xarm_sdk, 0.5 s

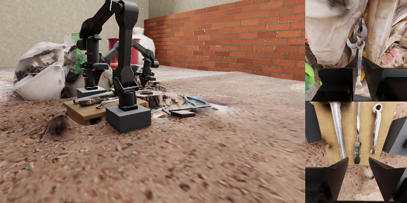R -64 -23 318, -7 -4 -100, 14 -99 3, 51. L 436 348 184, -18 10 -98, 20 -97 -14, 7. Camera -360 -952 480, 54 80 -27, 83 -56 0
right.set_servo_cartesian([-64.0, -23.1, 317.6, 178.3, 4.1, 7.9])
right.set_gripper_position(501)
left.set_servo_cartesian([436.4, 348.1, 184.4, -172.0, 8.8, 12.9])
left.set_gripper_position(73)

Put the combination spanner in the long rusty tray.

right.set_servo_cartesian([-64.0, -23.0, 317.6, 178.4, 4.1, 7.9])
right.set_gripper_position(497)
left.set_servo_cartesian([436.3, 346.0, 176.5, -172.0, 8.9, 13.0])
left.set_gripper_position(0)
